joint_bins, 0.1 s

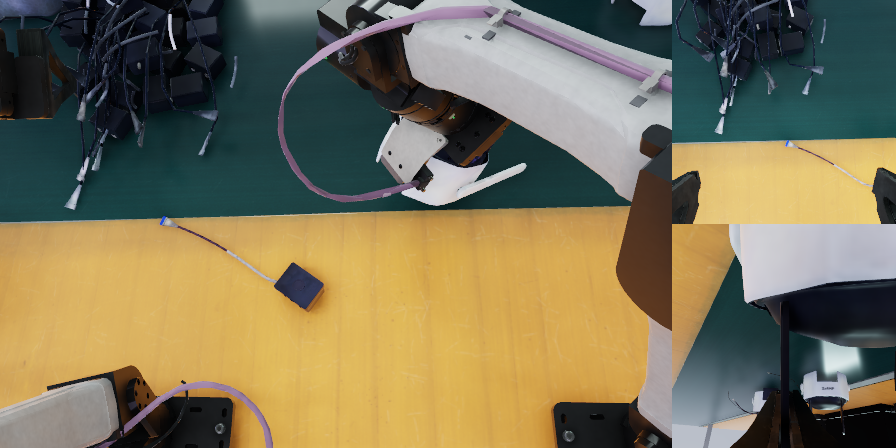R joints 42 114 98 -83 32 -79, 318 -111 161, 27 -48 -84, 84 54 -4, 3. L joints 13 74 91 -78 7 11, 279 323 320, 51 0 -86, -1 -100 0, 90. Camera -12 -15 690, 37 11 -92, 2 -99 -11

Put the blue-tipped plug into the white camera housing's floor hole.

125 122 125 128 115 127 0 128 128 128 128 128 128 255
